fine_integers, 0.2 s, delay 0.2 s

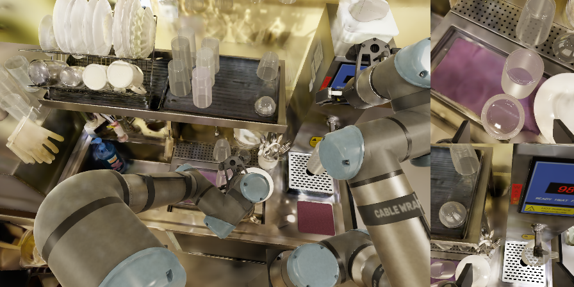R 376 -306 552, 49 0 -87, 0 -100 0, 88. L 287 -39 172, 38 18 -91, 41 -91 -1, 88. Camera -100 5 1090, 53 1 -85, 4 -100 1
37599,-30600,55192,-30366,-71,-7958,8758,28719,-3875,17245,-29125,-6204,-6398,8753

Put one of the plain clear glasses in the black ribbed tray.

37600,-30601,55193,-30367,-70,-7959,8760,26962,-3436,15036,-29112,-6209,-6378,8720
